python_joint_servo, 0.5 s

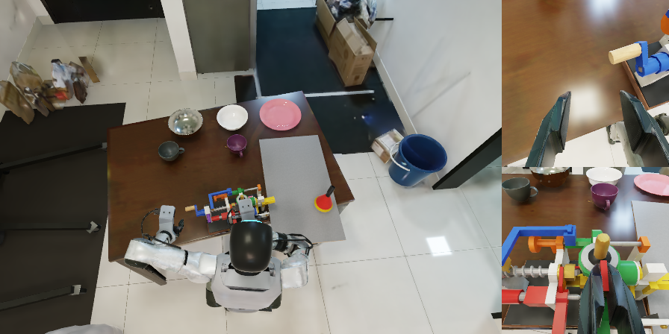R joints -39 -21 62 -31 64 31 -80, 284 39 160, 91 26 -33, 27 -96 0, 6. L joints 2 120 -73 -35 -95 -43 2, 204 298 149, 78 -5 -62, -6 -100 0, 49. Camera -181 -16 1235, 51 3 -86, 7 -100 0
right.servo_j([-0.682, -0.369, 1.076, -0.545, 1.120, 0.535, -1.405])
right.gripper.move(0.006)
left.servo_j([0.037, 2.096, -1.266, -0.602, -1.649, -0.754, 0.032])
left.gripper.move(0.049)

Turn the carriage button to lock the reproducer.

right.servo_j([-0.679, -0.364, 1.073, -0.544, 1.117, 0.541, -1.407])
right.gripper.move(0.023)
left.gripper.move(0.050)
